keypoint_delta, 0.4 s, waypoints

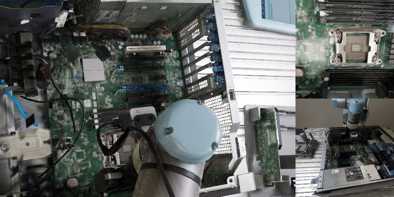R 217 695 -32, 7 97 -24, 99 -3 15, 86. Camera 745, 33 93 17, 94 -34 0

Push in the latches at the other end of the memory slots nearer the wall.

R527500504486500509495506509
